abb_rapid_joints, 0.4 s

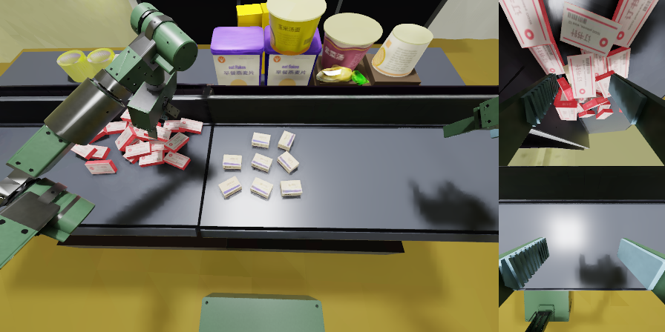R joints 165 -59 -110 -91 49 132 25, 624 -407 191, 37 0 -93, -1 -100 0, 86. L joints -154 -89 141 -61 -29 119 63, 724 310 81, 2 35 -94, -98 18 4, 64. Torso joints 572. Base. Head 14 41. Camera 365 34 520, 46 3 -89, 2 -100 -2
T_ROB_R: MoveAbsJ [165.3,-58.7,-109.9,-91.5,49.3,131.7,24.6], vmax, fine, tool0;
T_ROB_R: g_MoveTo 85.8;
T_ROB_L: MoveAbsJ [-154.1,-89.2,140.5,-60.7,-29.0,118.8,63.5], vmax, fine, tool0;
T_ROB_L: g_MoveTo 64.2;
Set_torso [572.1];
Set_base [0.0,0.0,0.0];
Set_head [14.1,40.9];

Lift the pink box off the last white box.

T_ROB_L: MoveAbsJ [-153.3,-88.3,141.0,-62.4,-29.1,118.4,64.8], vmax, fine, tool0;
T_ROB_L: g_MoveTo 62.8;
Set_head [13.9,40.8];
